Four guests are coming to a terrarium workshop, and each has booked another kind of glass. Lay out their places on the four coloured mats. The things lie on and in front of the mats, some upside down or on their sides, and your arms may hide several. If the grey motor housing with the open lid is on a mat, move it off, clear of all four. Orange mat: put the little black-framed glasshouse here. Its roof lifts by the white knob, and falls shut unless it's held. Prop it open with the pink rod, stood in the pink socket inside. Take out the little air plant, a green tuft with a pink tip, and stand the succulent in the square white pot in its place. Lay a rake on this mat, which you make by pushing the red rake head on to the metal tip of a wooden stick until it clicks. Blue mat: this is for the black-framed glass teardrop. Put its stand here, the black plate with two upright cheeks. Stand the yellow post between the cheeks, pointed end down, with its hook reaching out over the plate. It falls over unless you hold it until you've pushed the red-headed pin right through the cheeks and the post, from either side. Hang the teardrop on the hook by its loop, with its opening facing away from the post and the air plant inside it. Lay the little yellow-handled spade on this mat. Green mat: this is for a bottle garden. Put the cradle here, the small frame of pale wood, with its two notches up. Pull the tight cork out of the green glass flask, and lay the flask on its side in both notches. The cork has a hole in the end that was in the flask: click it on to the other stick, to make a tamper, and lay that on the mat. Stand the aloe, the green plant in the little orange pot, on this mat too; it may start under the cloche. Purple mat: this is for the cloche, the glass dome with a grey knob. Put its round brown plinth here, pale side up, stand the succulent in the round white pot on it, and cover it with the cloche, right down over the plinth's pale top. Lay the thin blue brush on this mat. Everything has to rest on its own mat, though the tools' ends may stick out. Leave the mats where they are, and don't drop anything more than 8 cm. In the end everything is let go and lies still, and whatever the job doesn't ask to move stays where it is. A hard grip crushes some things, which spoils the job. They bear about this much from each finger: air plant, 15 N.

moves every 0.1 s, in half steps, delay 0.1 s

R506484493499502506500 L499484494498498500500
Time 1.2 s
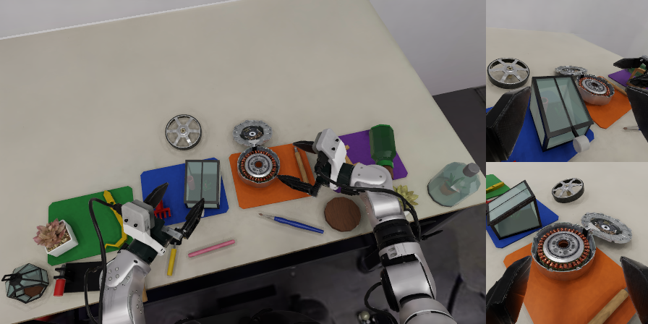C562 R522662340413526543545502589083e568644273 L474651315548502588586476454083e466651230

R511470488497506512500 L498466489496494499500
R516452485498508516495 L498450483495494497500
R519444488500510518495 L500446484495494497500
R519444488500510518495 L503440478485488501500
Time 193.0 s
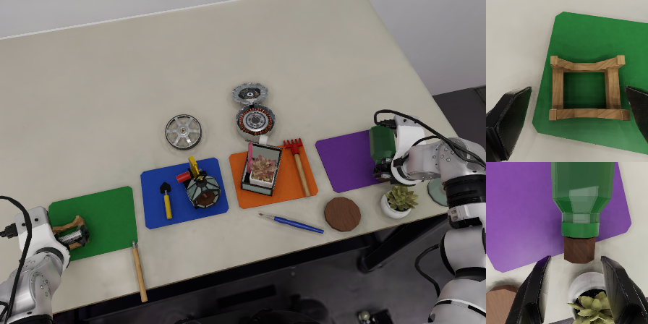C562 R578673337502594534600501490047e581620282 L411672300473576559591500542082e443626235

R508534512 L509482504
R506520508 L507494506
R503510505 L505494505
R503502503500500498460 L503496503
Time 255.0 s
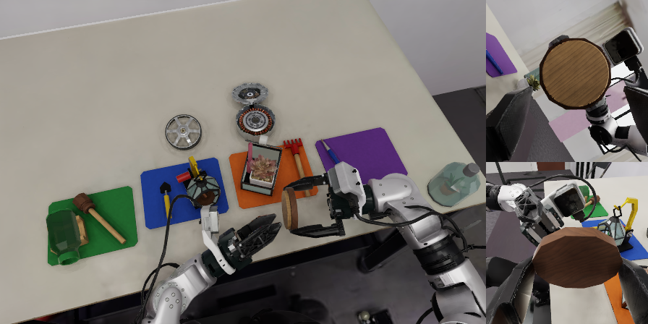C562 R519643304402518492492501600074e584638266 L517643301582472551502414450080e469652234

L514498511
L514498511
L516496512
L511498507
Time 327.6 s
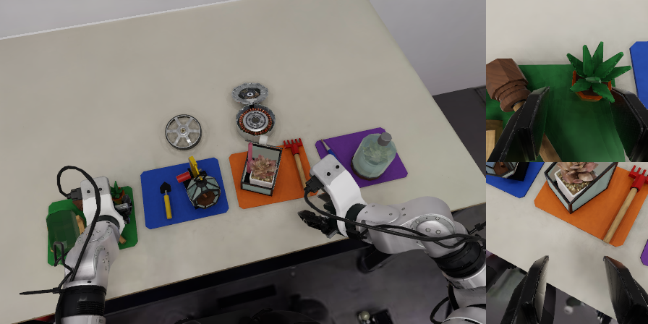C562 R532656312452573549576507564052e588632269 L432675319479565573597501526050e449633242

L530464449501500496500
L534456442499498496500
L532460458
L539446447499496496500
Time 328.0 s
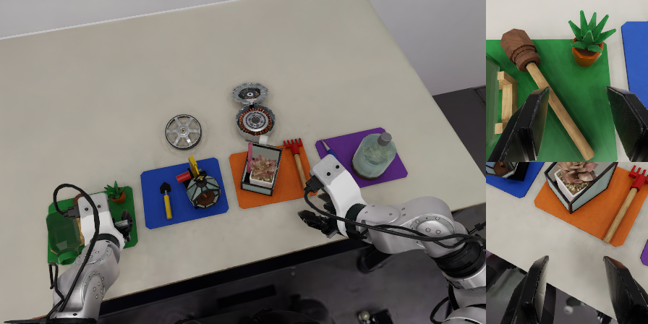C562 R532656312452573549576507564052e588632269 L436671309479566572596501527050e446632231

L541430427495492495500
L549410411502502498500
L555400414513514499500
L540424450514514501500
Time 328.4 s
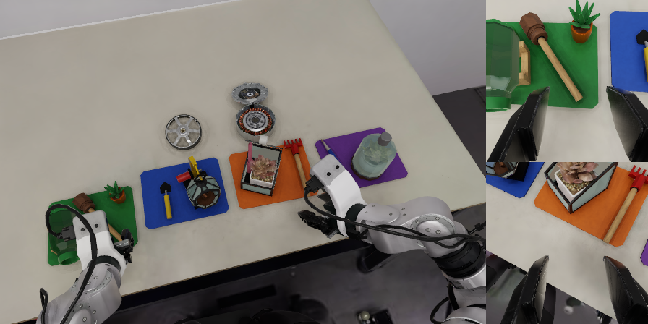C562 R532656312452573549576507564052e588632269 L442660293478568570596502529050e444628221

L523448491515508499500
L508476508509504498500
L502496500
hold
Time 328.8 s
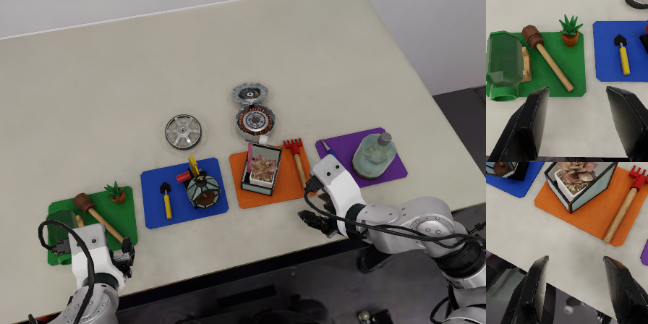C562 R532656312452573549576507564052e588632269 L444653292480563575597500525050e444624215

L501502496
L501502496
hold
hold
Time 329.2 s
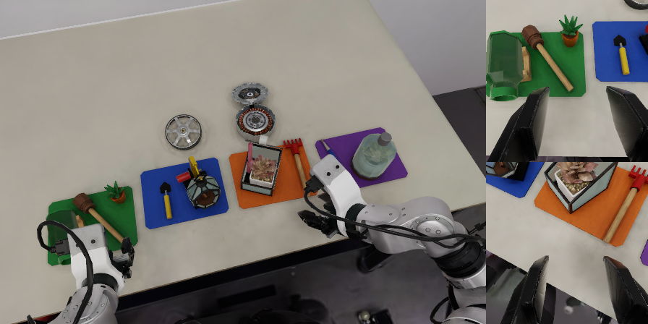C562 R532656312452573549576507564052e588632269 L444653292480563575597500526050e444624214

hold
L474508488506494501519
L446514475514490503519
L421512470521486507511
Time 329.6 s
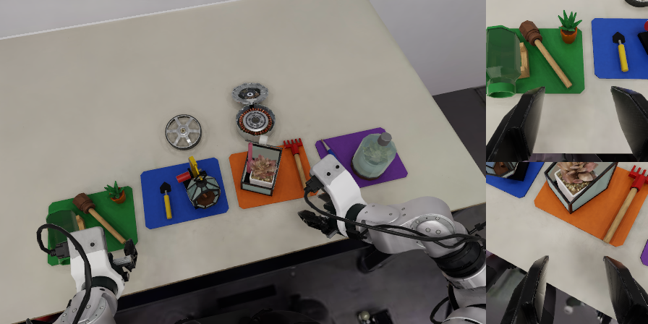C562 R532656312452573549576507564052e588632269 L440657288480562576596497528068e446626211

L436500485516490510500
L436506494514488511514
L434520493510486510514
L425534487510484510508
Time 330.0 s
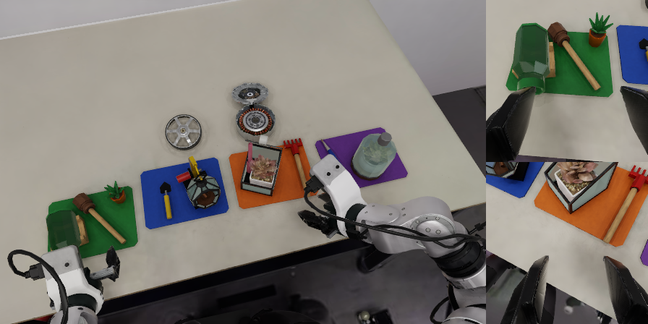C562 R532656312452573549576507564052e588632269 L429659287471554579594498535082e450629206

L447528490504488509500
L461530499503492507500
L473530510
L473536510
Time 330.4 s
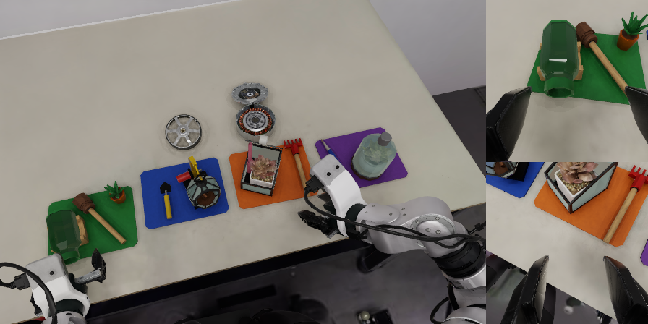C562 R532656312452573549576507564052e588632269 L423663287466551579592499539082e451632207

L478534507498496502500
L483528504
L487522503
L489518504
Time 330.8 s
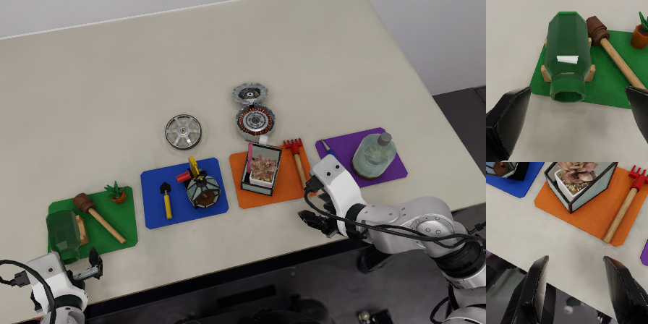C562 R532656312452573549576507564052e588632269 L420667288465552578591499541082e451634210

L488516506
L488516506502498502500
L489516504
L493512503
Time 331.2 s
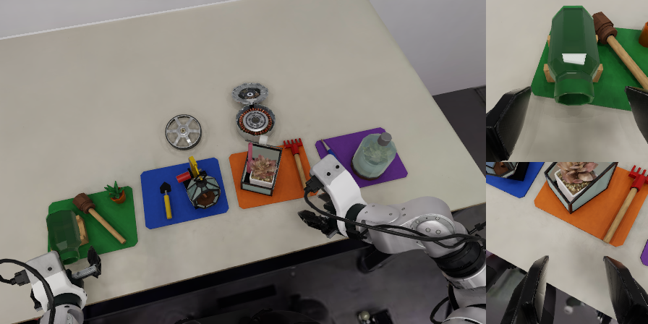C562 R532656312452573549576507564052e588632269 L418670289464551578591499542082e451635211

L496506501
hold
hold
hold
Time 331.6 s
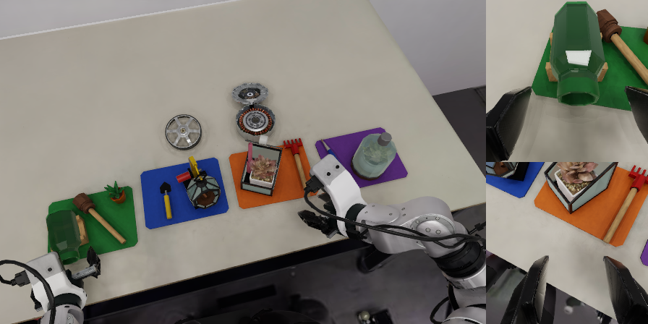C562 R532656312452573549576507564052e588632269 L418671289464551578591499542082e451636213

L494510515
L489518528
L486522526
L488524518
L489520514
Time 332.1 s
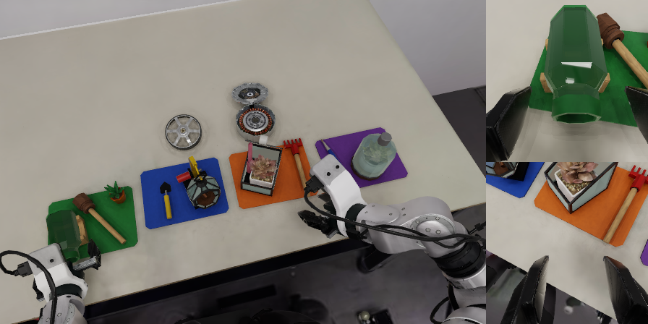C562 R532656312452573549576507564052e588632269 L416673294464550579591499542082e451638217

L493516515
L493514513
L496510509
L496508509
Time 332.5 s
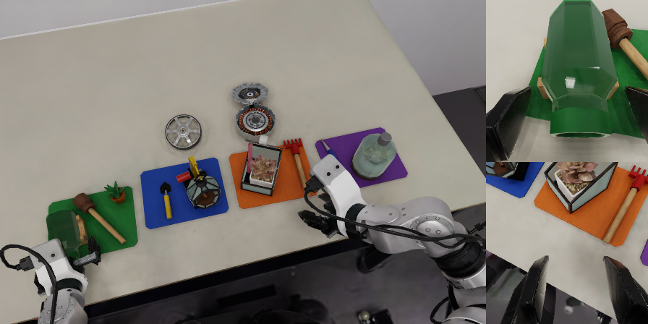C562 R532656312452573549576507564052e588632269 L415675296464551578591500542082e451639220

L495508511
L495508513
L496508509
L499504506
